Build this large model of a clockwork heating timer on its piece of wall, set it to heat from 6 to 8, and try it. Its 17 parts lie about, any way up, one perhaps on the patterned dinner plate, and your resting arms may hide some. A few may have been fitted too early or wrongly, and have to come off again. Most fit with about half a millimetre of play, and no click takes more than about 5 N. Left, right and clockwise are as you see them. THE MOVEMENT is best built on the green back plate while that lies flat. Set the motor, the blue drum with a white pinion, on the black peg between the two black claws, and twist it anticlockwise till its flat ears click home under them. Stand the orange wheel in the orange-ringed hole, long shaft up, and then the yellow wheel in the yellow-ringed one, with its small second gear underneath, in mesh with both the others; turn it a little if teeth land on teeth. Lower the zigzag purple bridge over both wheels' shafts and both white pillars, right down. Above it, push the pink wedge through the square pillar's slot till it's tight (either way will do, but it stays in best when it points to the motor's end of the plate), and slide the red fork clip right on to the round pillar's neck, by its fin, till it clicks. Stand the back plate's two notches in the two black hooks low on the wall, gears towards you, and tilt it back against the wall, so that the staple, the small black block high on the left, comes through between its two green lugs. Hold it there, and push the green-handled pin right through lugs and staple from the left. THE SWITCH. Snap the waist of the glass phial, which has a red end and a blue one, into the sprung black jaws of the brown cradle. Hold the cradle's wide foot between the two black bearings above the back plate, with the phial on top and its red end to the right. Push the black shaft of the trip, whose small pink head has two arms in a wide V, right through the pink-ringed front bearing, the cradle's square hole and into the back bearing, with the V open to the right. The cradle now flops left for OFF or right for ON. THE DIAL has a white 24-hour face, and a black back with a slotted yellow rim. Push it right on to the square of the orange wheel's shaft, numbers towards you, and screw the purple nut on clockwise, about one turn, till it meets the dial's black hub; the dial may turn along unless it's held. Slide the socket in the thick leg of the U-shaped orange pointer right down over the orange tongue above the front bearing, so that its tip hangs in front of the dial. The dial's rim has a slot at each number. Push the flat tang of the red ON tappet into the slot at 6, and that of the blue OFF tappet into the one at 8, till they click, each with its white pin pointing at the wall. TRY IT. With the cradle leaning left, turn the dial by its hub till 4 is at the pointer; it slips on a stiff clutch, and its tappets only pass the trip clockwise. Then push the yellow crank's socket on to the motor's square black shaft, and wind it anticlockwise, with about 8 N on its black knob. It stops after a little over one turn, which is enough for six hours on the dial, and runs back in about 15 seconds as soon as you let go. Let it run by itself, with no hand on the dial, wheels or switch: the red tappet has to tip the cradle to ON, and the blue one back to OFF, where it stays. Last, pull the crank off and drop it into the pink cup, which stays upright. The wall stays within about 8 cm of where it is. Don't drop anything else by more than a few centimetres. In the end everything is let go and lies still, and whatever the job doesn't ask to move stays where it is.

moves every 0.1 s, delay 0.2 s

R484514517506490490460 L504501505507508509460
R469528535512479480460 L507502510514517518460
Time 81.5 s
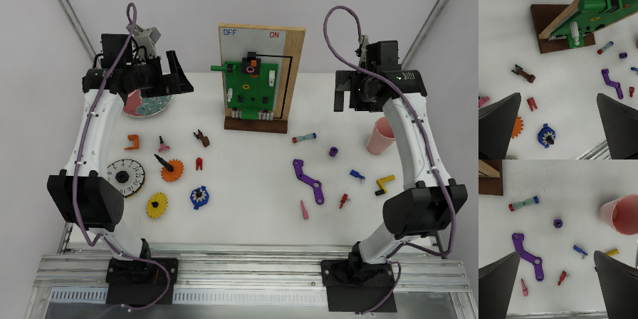C560 R581672393504580560600498496091 L459664405552557563585456470091

R453539544518471472460 L512502515520525526460
R444533549524468469473 L515499519524529530482
R445523547530470468477 L515494521528531532487
R446516542533473469489 L514491521529532533495
R446512529534475469500 L514489521530532533500
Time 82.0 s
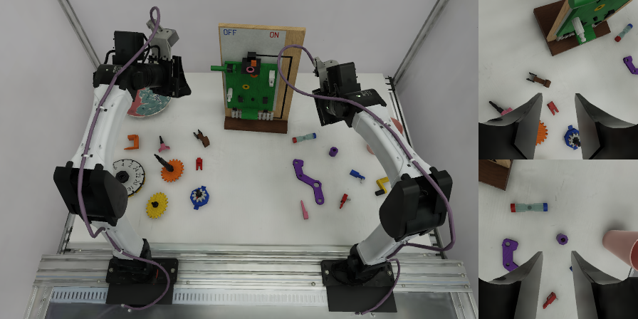C560 R564692401502574568591471529026 L463668409553560560581484444036

R446508519535477471500 L516488522530532533500
R444503520537479471500 L518489521530533532500
R443499524538480472500 L519488521530533532500
R439497532540482471500 L522487521530533532500
R437496534541483471500 L524485520530533532500
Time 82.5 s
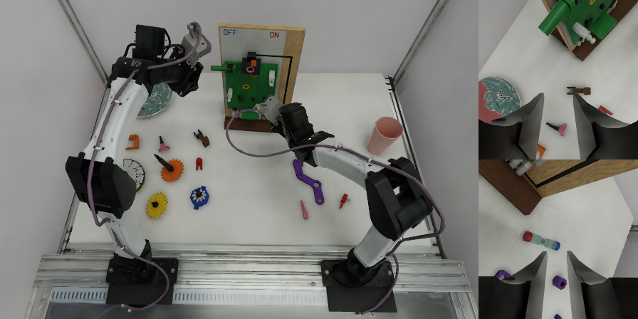C560 R543705403497554584561435545026 L469667415554561558555526421036

R439496525541486471500 L527484519531533531500
R443495514542488471500 L528483518531533531500
R452486506540492476500 L519486513523524522500
R459478503539495481500 L512486510516516514500
R474466515532499491500 L504487505510508507500
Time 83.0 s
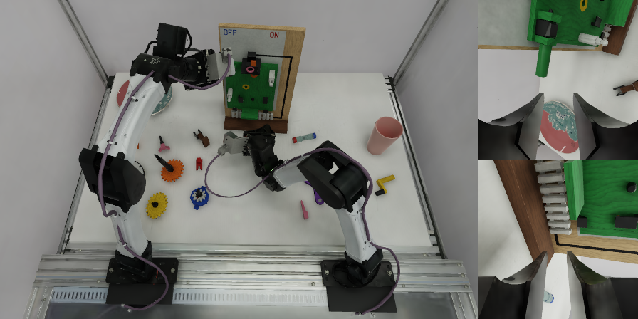C560 R520722410487528595514406530026 L478666421555562555507563422036

R485460528524501499500 L502487503507504504500
R494460526517502504500 L502488502505503502500
R498466517512502505500 L503489502504502501500
R502480508507502504500 L503490501503501500500
R501489504505501503500 L503495500
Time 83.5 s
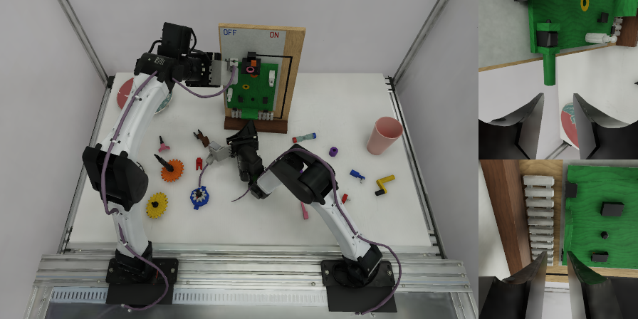C560 R509719415484505599498400504026 L480665422555562556494570428036

R500490503504501504500 L503500500
R500490503504501504500 L502501500
R500491503504501504500
R501493502503501503500
R501496501
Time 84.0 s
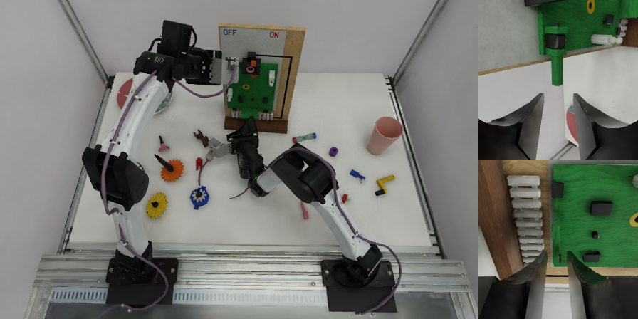C560 R509717416484501599499400501026 L480663423555561557493571430036

R502499501
R502500501
R502501501
R502501500
hold
hold
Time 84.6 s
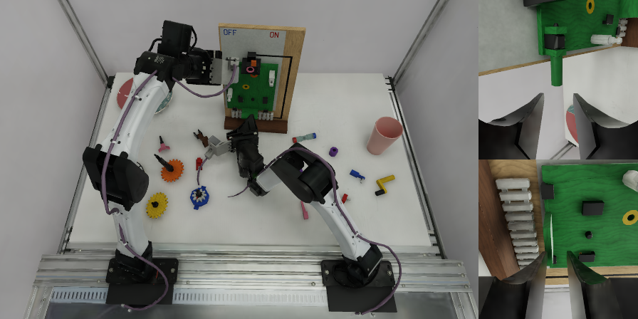C560 R509715417485498599501400498026 L480663423555561556493571430036

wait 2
R498504508499499499500 L505504504
R496506515 L508506507
R495508519 L511508509
R495508521498498498500 L512509510501501499500
R494507523497496498500 L510505509
R494507526496494498500 L509501510503500499500
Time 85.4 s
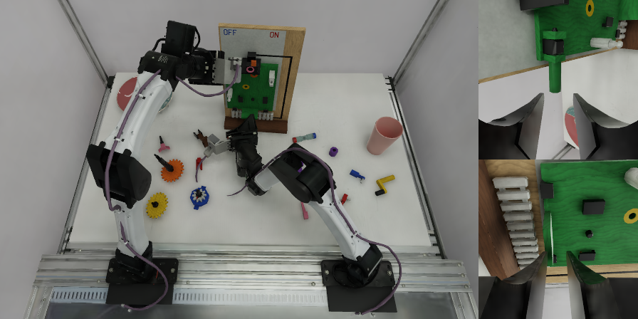C560 R510715417489497599502400497025 L482666424555562555492570429036

R494507527496493498500 L509500509503500499500
R494507526496492498500 L509501509503500499500
R495507524496492498500 L509500509503500498500
R498506520496493498500 L508499510503500498500
R494507506496494499500 L506497508503500498500
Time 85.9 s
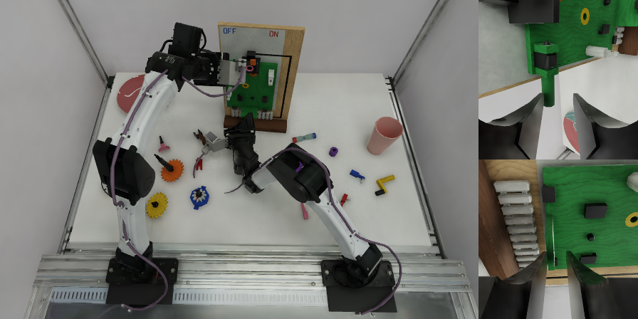C560 R509716421490497599501400497025 L485669426555563555492569428036

R487506499497494500500 L505496506503500499500
R484505497498493500500 L504495504503500499500
R487503497498495501500 L504493504504500499500
R490501497499496501500 L503493504504500499500
R495500498 L503494504503500499500
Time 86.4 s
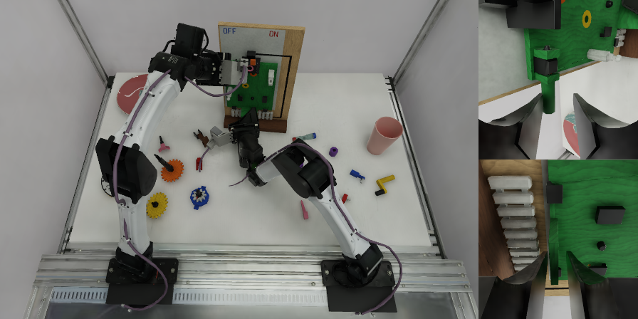C560 R511717426488499599500400499025 L486670428555563555492569428036

L502495503
R502498501 L502497501
R503498501 L501498501
R503498501
R503498501
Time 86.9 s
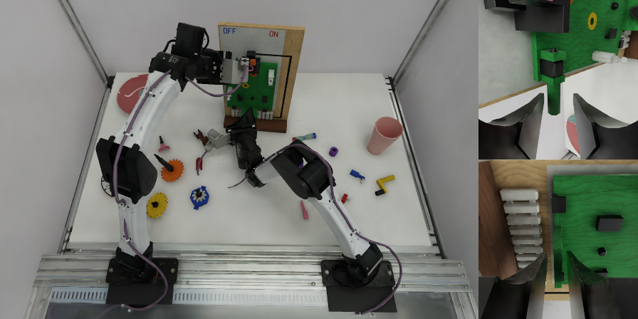C560 R508718425484501599500400501025 L486669428555561556493571430036

R503498501
R503498500
R503498500
R502498500
R502498500
R502498501
R502498500
R501498500
hold
R501498500
R501498500
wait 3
R500499500500500499475 L500500500500500500465
R500500500500500499475 L500501500500500500465
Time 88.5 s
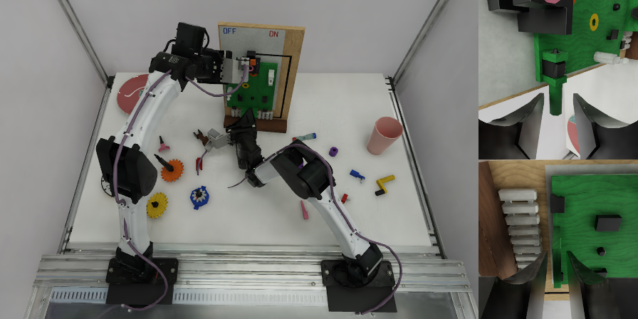C560 R508718425484500599501400500025 L487668429556561557493571430036

R500500500500500499484 L500500500500500500478
R500500500500500499492 L500500500500500500486
R500500500500500499492 L500501500500500500486
R500500500500500499492 L500500500500500500486
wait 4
L497500500
L494501500
L492501501
L490501501
L489501500
L488501500
L489501500
L489501500
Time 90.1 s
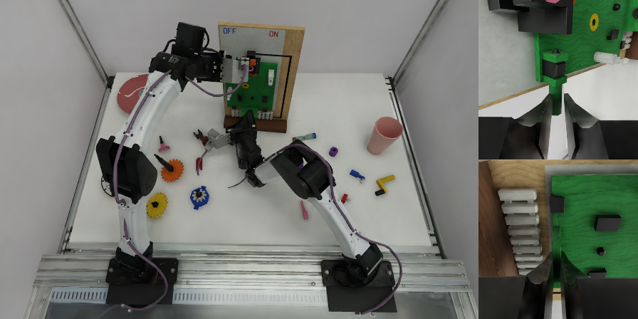C560 R508717425484500599500400500008 L487668429556561557493571430015

L489501500
L489501500
L489501500
L490501500
L490501500
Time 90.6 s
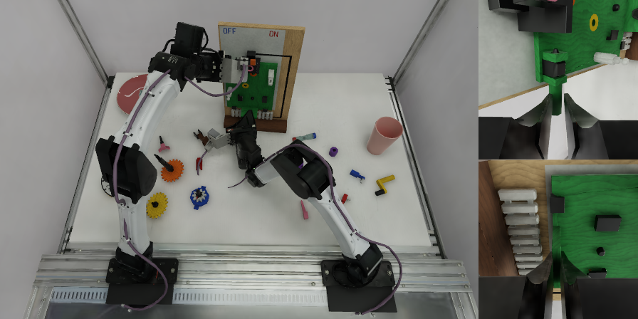C560 R508717425484500599500400500008 L487668429557560556493572431015

L490501499
L491501499
L492501499499498502490
L492501499499498502490
L492501499499498502490
